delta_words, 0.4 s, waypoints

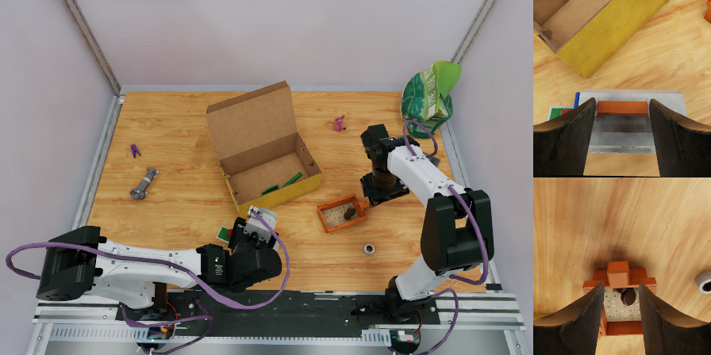R 279 886 439, 25 97 6, 26 -1 -97, 37. L -37 850 325, 26 45 85, 92 14 -36, 53. Camera 956, -1 87 50, 100 1 0

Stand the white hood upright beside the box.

R right 0 tipaway 0 open 1 L right 32 down 5 away 1 tipaway 7 ccw 4 tipright 9 close 40
